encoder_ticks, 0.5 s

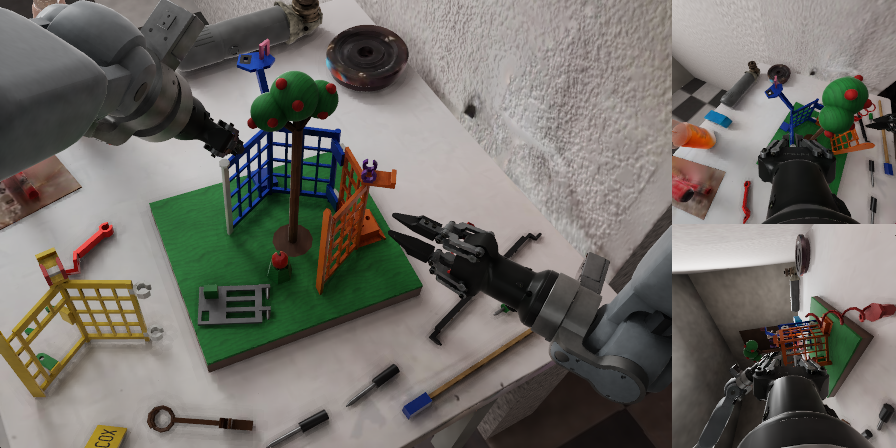R joints 21 54 -134 109 -162 17 -80, 462 -121 166, 82 57 -5, -12 9 -99, 28. L joints 137 65 -69 -77 -103 21 21, 629 33 192, 29 -49 -82, -85 -52 1, 16. Camera 66 184 845, 51 -28 -81, -38 -92 8
2283,2658,520,3286,206,2247,1135,28,3602,2786,1266,1171,872,2282,2286,16

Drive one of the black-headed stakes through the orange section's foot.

2457,2644,447,3459,324,2160,1302,29,3602,2785,1267,1171,873,2283,2288,17
